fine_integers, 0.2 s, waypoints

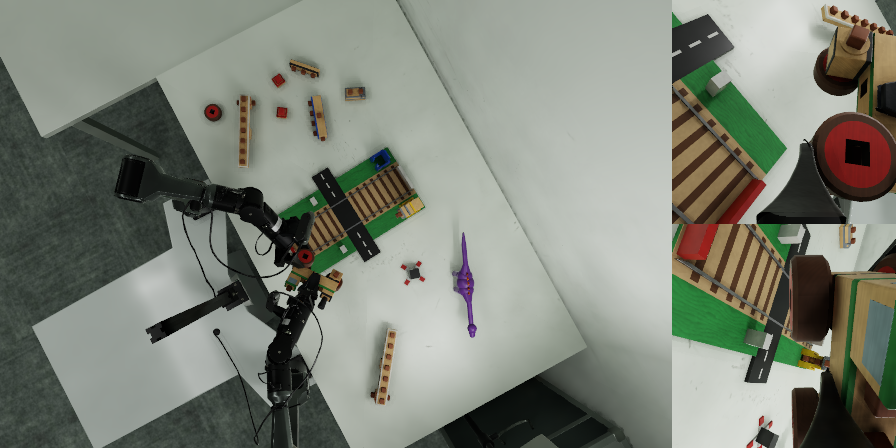R 198 -68 184, 69 51 -51, 39 33 86, 31. L 201 4 196, 16 -72 -67, -59 -62 52, 51. Camera 294 -5 1331, 2 4 -100, 88 -47 0
19751,-6826,18383,10438,21479,12028,3114,20118,377,19630,22708,-6682,5067,5115

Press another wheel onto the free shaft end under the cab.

19877,-7482,17543,10028,21584,11412,0,20097,509,19575,22738,-6810,5088,1027
